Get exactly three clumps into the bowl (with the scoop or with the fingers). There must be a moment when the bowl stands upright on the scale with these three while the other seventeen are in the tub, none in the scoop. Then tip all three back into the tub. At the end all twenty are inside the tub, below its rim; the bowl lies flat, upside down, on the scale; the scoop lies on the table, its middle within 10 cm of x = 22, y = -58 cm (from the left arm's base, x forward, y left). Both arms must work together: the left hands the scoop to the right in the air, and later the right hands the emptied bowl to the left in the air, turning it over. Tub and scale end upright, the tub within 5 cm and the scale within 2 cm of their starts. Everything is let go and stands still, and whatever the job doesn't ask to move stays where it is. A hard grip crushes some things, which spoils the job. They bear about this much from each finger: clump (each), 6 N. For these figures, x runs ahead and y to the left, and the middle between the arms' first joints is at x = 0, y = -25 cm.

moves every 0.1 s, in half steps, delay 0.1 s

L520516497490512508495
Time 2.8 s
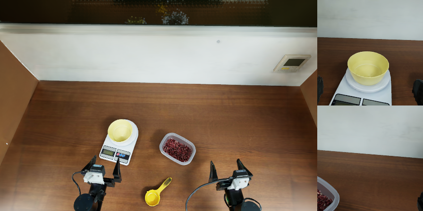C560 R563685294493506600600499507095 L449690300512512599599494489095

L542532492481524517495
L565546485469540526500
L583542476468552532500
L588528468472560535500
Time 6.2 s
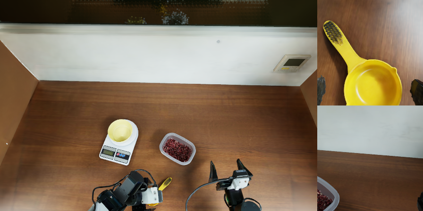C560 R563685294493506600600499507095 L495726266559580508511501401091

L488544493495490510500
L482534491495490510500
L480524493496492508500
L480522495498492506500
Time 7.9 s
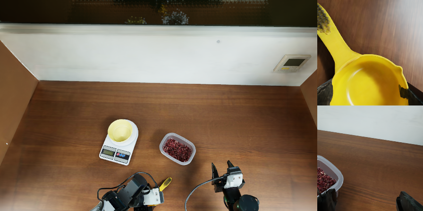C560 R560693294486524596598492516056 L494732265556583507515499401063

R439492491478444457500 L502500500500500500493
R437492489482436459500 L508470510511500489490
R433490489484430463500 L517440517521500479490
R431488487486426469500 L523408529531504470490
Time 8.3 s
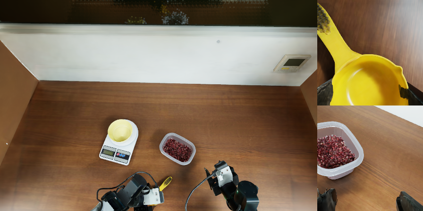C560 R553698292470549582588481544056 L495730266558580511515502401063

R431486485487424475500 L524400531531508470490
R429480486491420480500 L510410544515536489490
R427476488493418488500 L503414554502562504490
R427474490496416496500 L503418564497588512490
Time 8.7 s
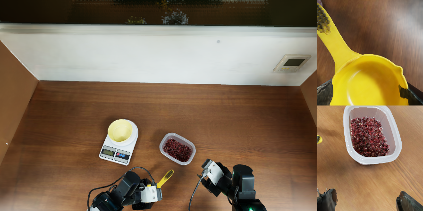C560 R544702289452567556564483575056 L495717272564576514512508401063

R427472492496416504500 L505428558497604510490
R428468494499416514500 L511440554506594500490
R428462500503418524500 L513454551514578491490
R426460506506420534500 L512472531513550489490
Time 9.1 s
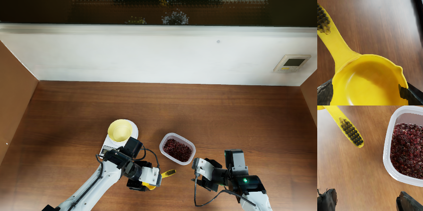C560 R536703286435573522530498595056 L492709279551584479472492404063

R426460512506424542500 L511484521511530487490
R437460517510438544500 L510490509507516490490
R447462519514450541500 L508490508504510492490
R463464516518468531500 L510490507502506494490
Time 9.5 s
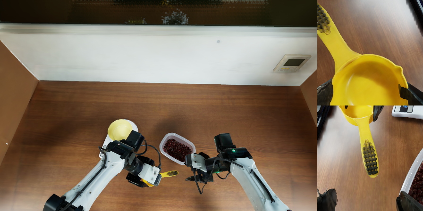C560 R527702287422562491497509599056 L492707281549584475458497409062

R475468513519482523500 L510492507500504494490
R482472509515490515500 L508492506500502494490
R486476509509494512500 L506496502
R488480509506496508500 L504496502
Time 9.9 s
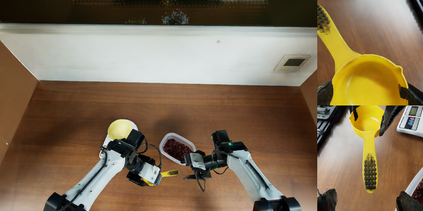C560 R525700287418556487487504599056 L493707282550583475456499410062

R488482509506496508500
R490486504504498506500
R494492502
R496496502
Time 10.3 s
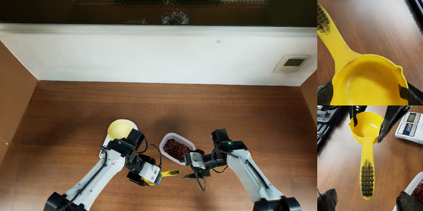C560 R523698288417554487485501599056 L494706282551582474456499410062

hold
hold
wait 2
R478514495500498500500
R456528492
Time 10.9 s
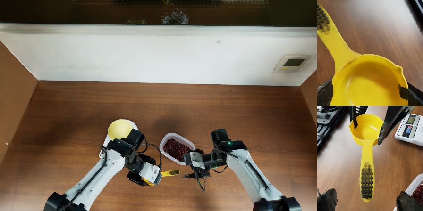C560 R522698289416553487484499599056 L494706282551582474456499410062

R443542481492498498500
R444550467480500497500
R458546468478504495500
R471544471478506493500
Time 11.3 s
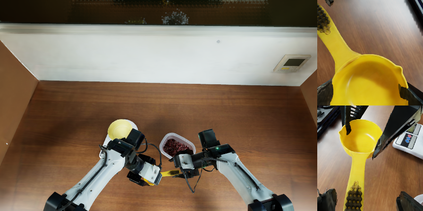C560 R512702289416553487479491597056 L494706282551582474456499410062

R489536477480508493500
R501530480482508493500
R509526484486506493500
R509524486488504493500
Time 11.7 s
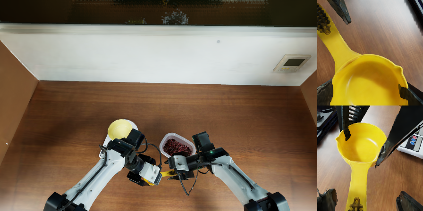C560 R508704288416552485480496598056 L494706282551582474456499410062

R509522486490504495500
R509522486490504495500
R507520488492502494500
R504512496
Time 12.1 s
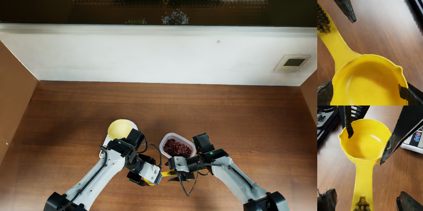C560 R509706286416552484481500598056 L494706282551582474456499410062

R504506498
R502504498
hold
hold
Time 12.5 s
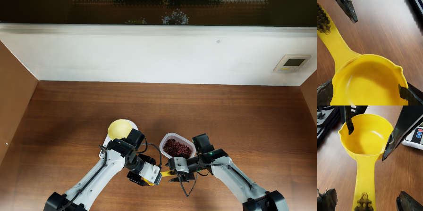C560 R509707286417553484482501598056 L494706282551582474456499410062

hold
R500500500500500500460
R500500500500500500460
R500500500500500500477
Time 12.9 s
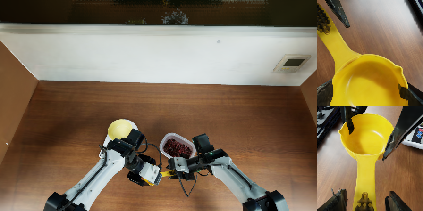C560 R509707286417554484482501598028 L494706282551582474456499410062

R500500500500500500491
R500500500500500500492
R500500500500500500492
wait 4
L500500500500500500528
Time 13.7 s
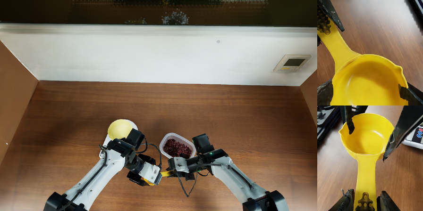C560 R509707286417553484482501598020 L494706282551582474456499410062

L500500500500500500528
L500500500500500500517
hold
hold
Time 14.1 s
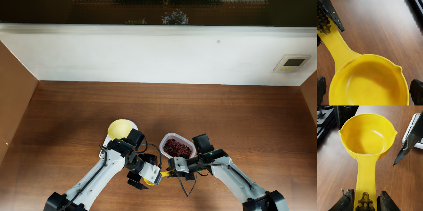C560 R509707286417554484482501598020 L494706282551582474456499410090

hold
L484476507
L469452514
R534498506500502500490 L451438520504484498500
R569498511500504500490 L441438519510472496500
R609496521508520502490 L442462501510450494500
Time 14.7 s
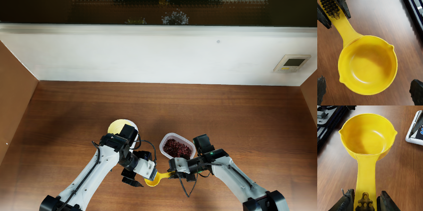C560 R512708284418554482483507598020 L487700284551582475462495407090

R630488530520530505490 L449484487510434494500
R635486517522544503490 L454512466500420492500
R630486504524552501490 L456522460492412492500
R624484498520556497490 L456524462490408491500
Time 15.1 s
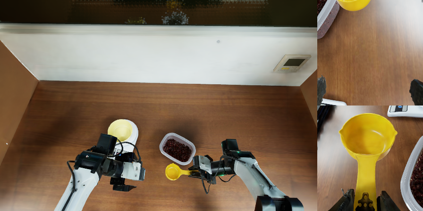C560 R535708287416554502508510599020 L478697283558581502495505400090

R624488496514560495490 L456526466490406491500
R624492496512560495490 L452530468488404491500
R624494494510562494490 L449534473488402491500
R626494494510560492490 L445536475488402493500
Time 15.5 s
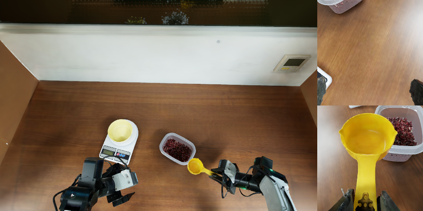C560 R557707285423554535545508589020 L471698277556578529540505409090

R628494492507560490490 L441538479490402493500
R630500490505562490490 L445538483490414495500
R632506489503562490490 L451538484490426495500
R604538491503548490490 L466530492490450497500
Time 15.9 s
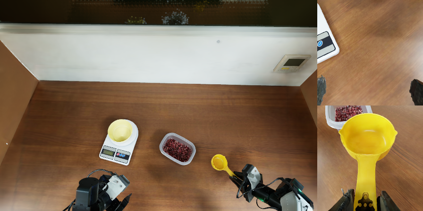C560 R579707284444555562576505565020 L464701274542575551575503434090

R574568492500536496490 L474524499492468500500
R532588492496520504490 L484522501494482502500
R510590494494510506490 L490520499496490502500
R500578494496504506490 L494520496496494502500
